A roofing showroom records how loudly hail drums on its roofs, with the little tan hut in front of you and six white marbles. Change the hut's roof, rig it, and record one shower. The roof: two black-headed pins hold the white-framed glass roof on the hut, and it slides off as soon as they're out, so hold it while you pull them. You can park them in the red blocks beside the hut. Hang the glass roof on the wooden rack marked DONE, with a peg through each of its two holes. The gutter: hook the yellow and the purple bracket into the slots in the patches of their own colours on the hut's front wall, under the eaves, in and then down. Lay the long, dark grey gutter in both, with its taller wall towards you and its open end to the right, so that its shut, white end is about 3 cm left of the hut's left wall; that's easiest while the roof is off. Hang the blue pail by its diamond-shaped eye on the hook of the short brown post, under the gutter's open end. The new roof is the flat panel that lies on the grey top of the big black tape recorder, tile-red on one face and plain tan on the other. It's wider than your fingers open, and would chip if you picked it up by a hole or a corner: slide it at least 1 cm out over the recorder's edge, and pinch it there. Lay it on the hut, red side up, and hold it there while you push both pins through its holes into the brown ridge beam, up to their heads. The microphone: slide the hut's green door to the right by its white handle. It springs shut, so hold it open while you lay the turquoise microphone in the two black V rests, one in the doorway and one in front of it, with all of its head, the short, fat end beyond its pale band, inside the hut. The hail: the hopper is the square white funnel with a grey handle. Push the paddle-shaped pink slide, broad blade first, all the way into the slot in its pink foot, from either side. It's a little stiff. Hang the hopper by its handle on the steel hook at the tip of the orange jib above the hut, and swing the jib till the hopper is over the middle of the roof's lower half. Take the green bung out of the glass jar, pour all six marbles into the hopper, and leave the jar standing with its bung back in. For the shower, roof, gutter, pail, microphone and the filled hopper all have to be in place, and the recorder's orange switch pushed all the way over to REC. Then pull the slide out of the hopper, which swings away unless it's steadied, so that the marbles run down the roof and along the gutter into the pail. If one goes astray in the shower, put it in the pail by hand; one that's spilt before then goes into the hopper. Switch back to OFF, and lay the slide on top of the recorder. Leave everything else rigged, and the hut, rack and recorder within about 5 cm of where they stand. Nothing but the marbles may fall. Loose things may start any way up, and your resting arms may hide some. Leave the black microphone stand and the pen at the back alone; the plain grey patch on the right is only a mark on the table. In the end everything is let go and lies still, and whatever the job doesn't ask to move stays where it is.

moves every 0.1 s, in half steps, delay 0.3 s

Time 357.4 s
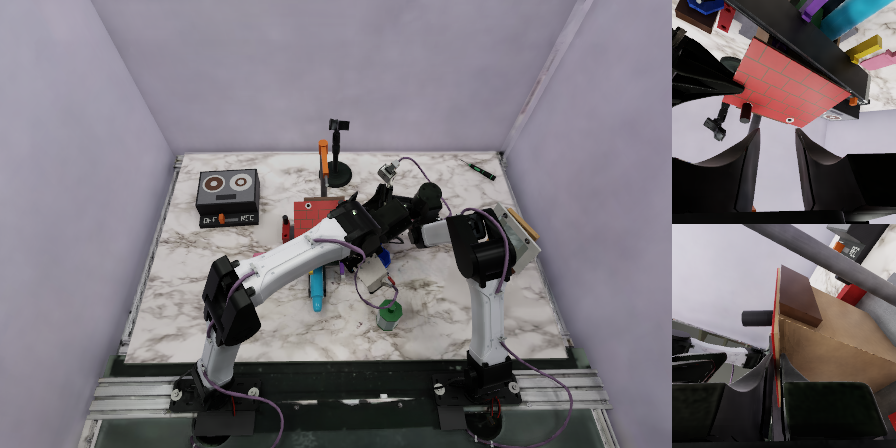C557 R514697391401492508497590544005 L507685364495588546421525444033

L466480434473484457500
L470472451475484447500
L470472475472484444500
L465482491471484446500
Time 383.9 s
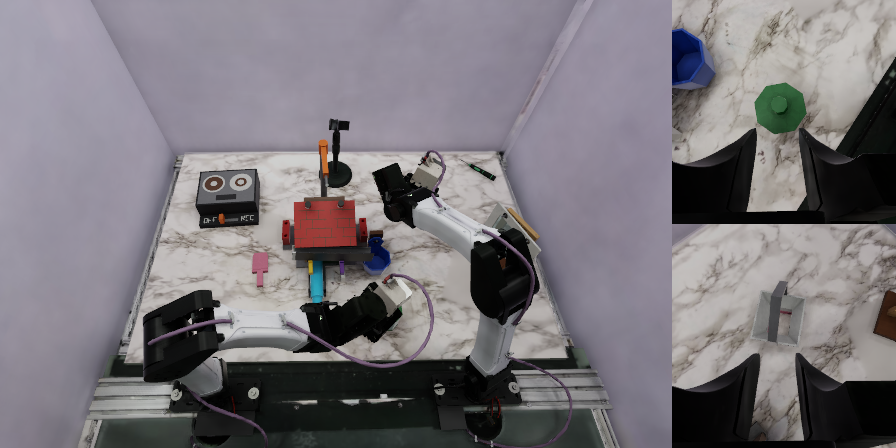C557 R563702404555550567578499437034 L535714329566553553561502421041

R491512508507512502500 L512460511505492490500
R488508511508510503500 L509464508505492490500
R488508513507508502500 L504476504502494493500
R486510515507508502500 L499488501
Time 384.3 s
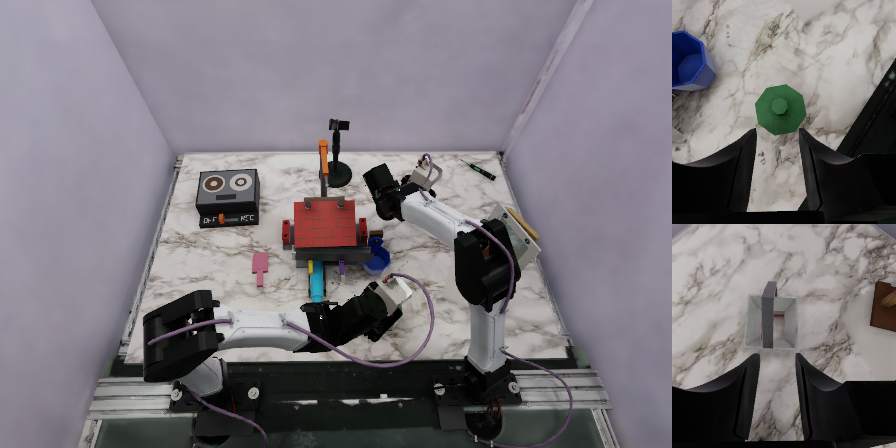C557 R564707405564548560570497428034 L535712329566552553561502421041

R485512513506508500500 L499490501
R488508511506506500500 L499490501
R490502506504504499500 L499490501
R491498502 L499490501
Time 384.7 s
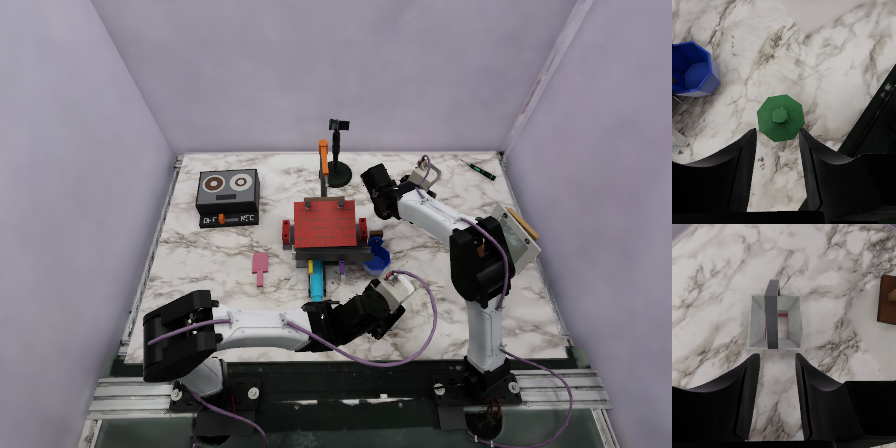C557 R563708407565549558567499426034 L536710330566550555563502423041

R493496504 L499490501
R493496504 L499490501
R493496504 L499490501
R493496504 L499490501
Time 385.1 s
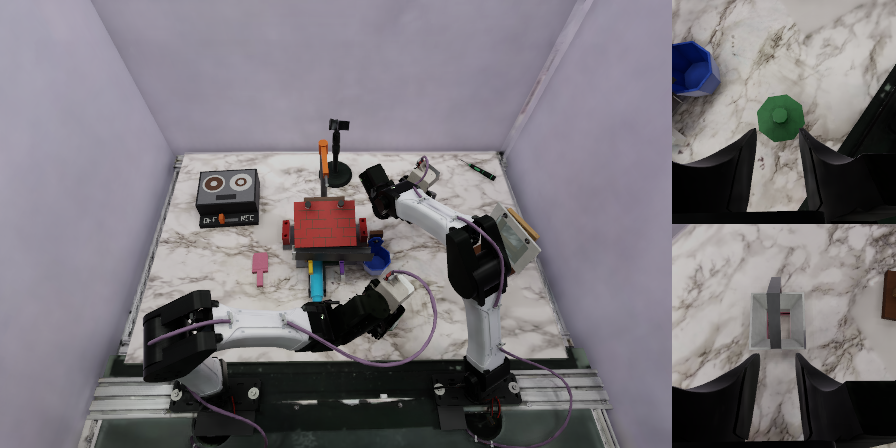C557 R563710407566549558566500425034 L536710330566550556563502423041

R493496504 L499492501
R493496504 L499496501
R493496504
R494498502
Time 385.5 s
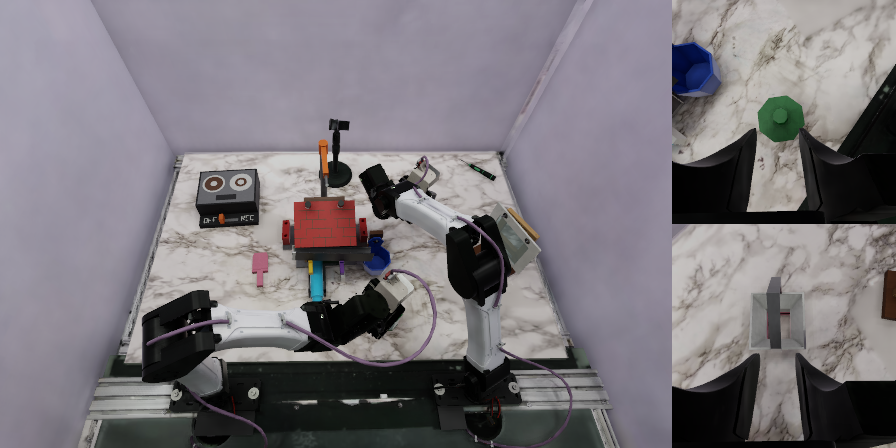C557 R563710407566549558566500425034 L536709330567549556564501423041

hold
hold
hold
R507516505 L510516505
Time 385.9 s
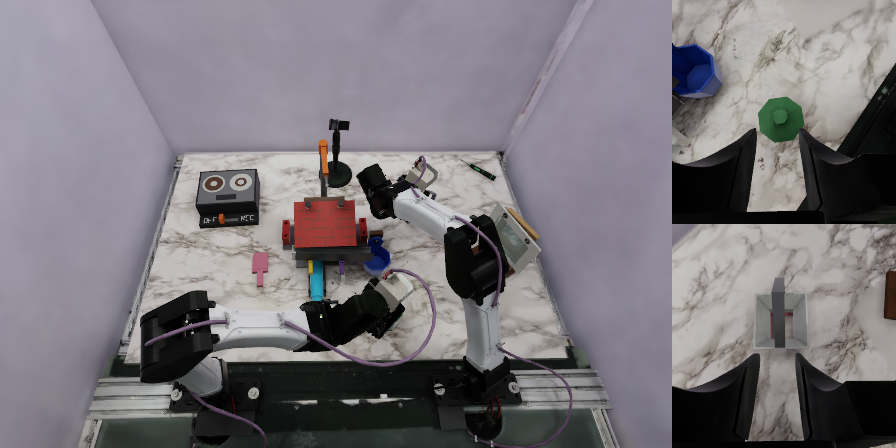C557 R562709408566547558566501425034 L536708330567549556564501423041

R511530509 L519530513
R511530509 L520530514500498500500
R516538510 L526540514
R518542508 L526536517
R522542510 L527530519
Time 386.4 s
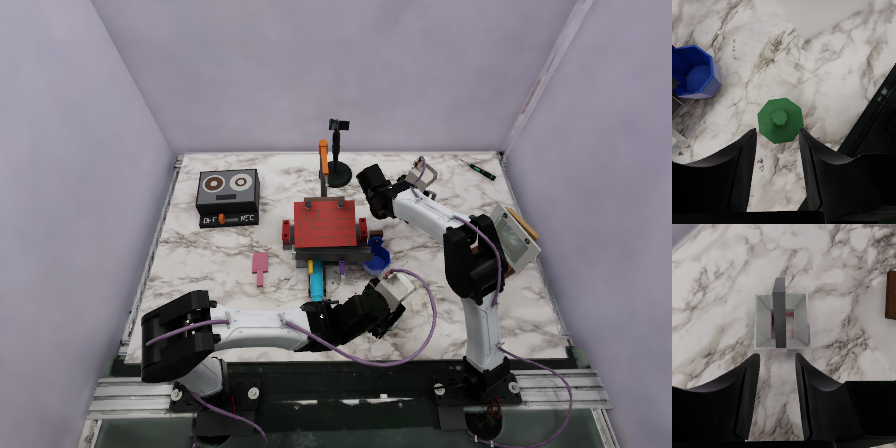C557 R561710408566547559566502425034 L537709330567549556564501423041

R524538509495500497500 L524524519
R524536509493500498500 L519516513
R522532507 L514510509
R519532507 L511508506
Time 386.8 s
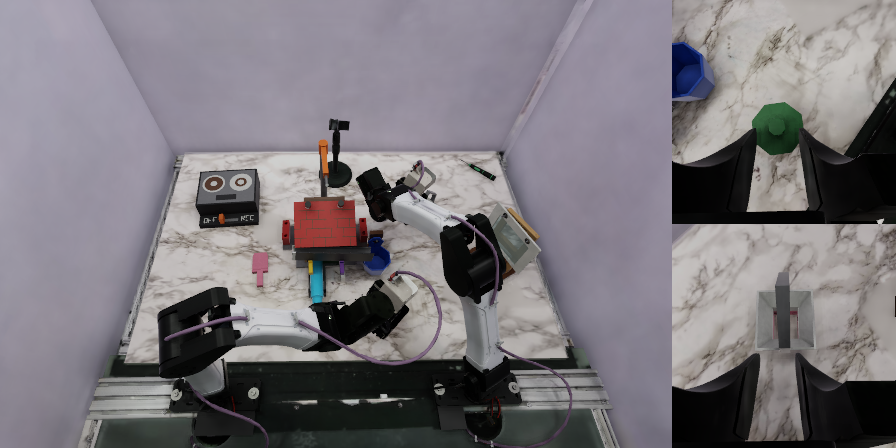C557 R562713410566547559566502425034 L540714332566550556564501423041

R518534505 L508510506
R520536504 L507512505
R518536503494498500500 L507512505
R517530501494498500500 L505512503
